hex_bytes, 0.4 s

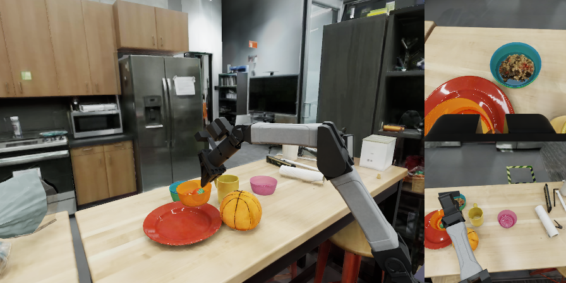R -37 342 773, -64 68 35, 63 21 75, 3. Camera 458, -1 23 97, 100 2 0

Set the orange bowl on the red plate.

6A178897C8F87AE724FFF
